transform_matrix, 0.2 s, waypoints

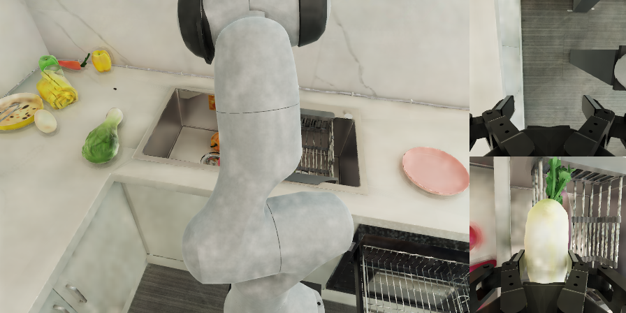R 34 -846 270, -35 -14 -92, -93 -2 36, 50. L 329 249 542, -1 -1 -100, -100 -2 1, 85. Camera 4 -4 1006, 13 -67 -73, -98 -20 1
right matrix: 0.067 -0.933 -0.354 0.034 -0.990 -0.018 -0.139 -0.846 0.123 0.360 -0.925 0.270; gripper: 0.050
left matrix: 0.019 -1.000 -0.014 0.329 -1.000 -0.019 -0.009 0.249 0.008 0.014 -1.000 0.542; gripper: 0.085

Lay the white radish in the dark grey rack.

right matrix: 0.068 -0.951 -0.302 0.004 -0.990 -0.027 -0.140 -0.835 0.126 0.309 -0.943 0.268; gripper: 0.010
